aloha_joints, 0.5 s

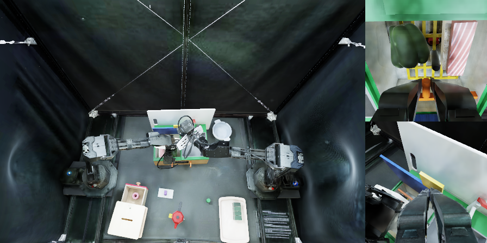R joints -10 3 10 117 -41 -103, 205 23 275, 68 56 -48, 65 -76 3, 0. L joints 19 17 7 17 62 98, 194 78 91, 25 2 -97, -4 100 1, 11. Camera -219 17 1239, 44 -1 -90, 1 -100 2
[0.325, 0.292, 0.129, 0.291, 1.084, 1.703, 0.17, -0.177, 0.057, 0.168, 2.044, -0.713, -1.792, 0.00]

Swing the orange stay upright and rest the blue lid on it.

[0.348, 0.134, 0.149, 0.273, 1.201, 1.767, 0.05, -0.178, 0.057, 0.168, 2.044, -0.713, -1.792, 0.00]
